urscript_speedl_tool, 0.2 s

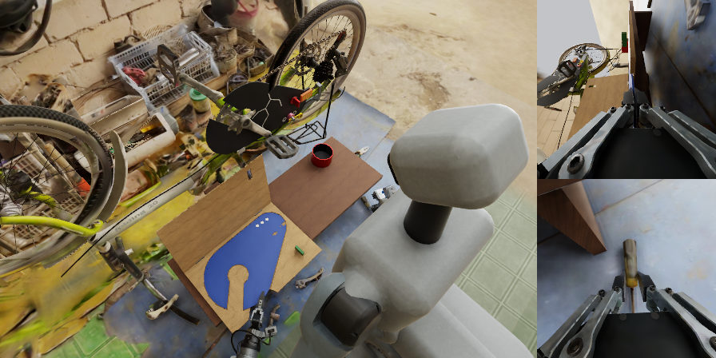R 467 1417 763, -19 87 46, 92 0 39, 22. L -24 1286 337, 22 0 98, 0 100 -1, 3. Camera 1436, 0 84 55, 100 0 0

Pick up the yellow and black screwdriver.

speedl(in_tool([0.000, 0.000, 0.000, 0.01, 0.01, 0.00]), a=5) # right
rq_move(255) # right
speedl(in_tool([0.000, 0.000, 0.000, 0.00, 0.00, 0.00]), a=5) # left
rq_move(255) # left
